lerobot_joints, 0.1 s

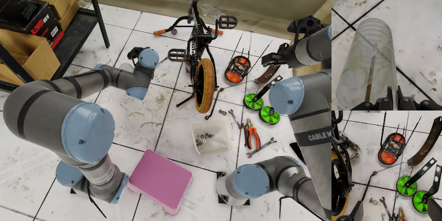R joints -72 -53 -112 -78 81 16, 370 -394 422, 47 -1 -88, -1 -100 1, 87. L joints -106 -98 -122 -31 109 -45, 505 141 132, 39 24 -89, 53 -85 1, 8. Camera -137 -13 978, 47 1 -88, 6 -100 2
{"right_j1.pos": -71.5, "right_j2.pos": -53.2, "right_j3.pos": -111.6, "right_j4.pos": -78.4, "right_j5.pos": 80.9, "right_j6.pos": 15.9, "right_grip.pos": 100, "left_j1.pos": -105.9, "left_j2.pos": -97.9, "left_j3.pos": -122.1, "left_j4.pos": -30.6, "left_j5.pos": 109.4, "left_j6.pos": -45.3, "left_grip.pos": 9}

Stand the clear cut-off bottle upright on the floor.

{"right_j1.pos": -71.5, "right_j2.pos": -53.2, "right_j3.pos": -111.6, "right_j4.pos": -78.4, "right_j5.pos": 80.9, "right_j6.pos": 15.9, "right_grip.pos": 100, "left_j1.pos": -100.7, "left_j2.pos": -93.7, "left_j3.pos": -117.2, "left_j4.pos": -45.9, "left_j5.pos": 99.3, "left_j6.pos": -40.5, "left_grip.pos": 0}
